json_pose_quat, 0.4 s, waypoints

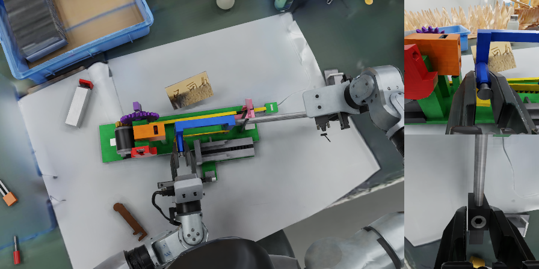R 252 -295 81, 3 17 -98, 99 -16 0, 20. L 270 14 87, 99 -16 -1, -16 -98 -9, 14. Camera 155 4 824, 17 -5 -98, -30 -95 0
{"right": {"position": [0.252, -0.295, 0.081], "rotation": [0.056, -0.760, -0.644, -0.066], "gripper": 0.020}, "left": {"position": [0.270, 0.014, 0.087], "rotation": [0.025, 0.705, -0.090, 0.703], "gripper": 0.014}}

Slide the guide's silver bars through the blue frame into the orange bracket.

{"right": {"position": [0.254, -0.287, 0.082], "rotation": [0.058, -0.758, -0.646, -0.068], "gripper": 0.000}, "left": {"position": [0.270, 0.013, 0.087], "rotation": [0.026, 0.704, -0.090, 0.704], "gripper": 0.000}}
